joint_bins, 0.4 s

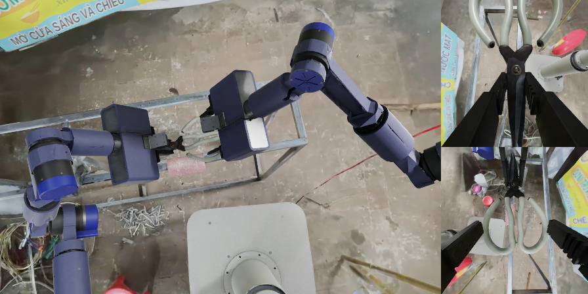R joints -8 101 45 -59 75 97 -35, 472 122 1227, -6 54 -84, 99 13 0, 73. L joints 20 78 -63 -98 -79 116 12, 458 221 1184, 8 -54 -84, -99 -13 0, 19. Camera 306 111 1952, 18 -1 -98, -8 -100 0

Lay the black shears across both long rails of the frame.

129 128 129 130 128 129 126 238 128 128 128 128 128 128 128 0
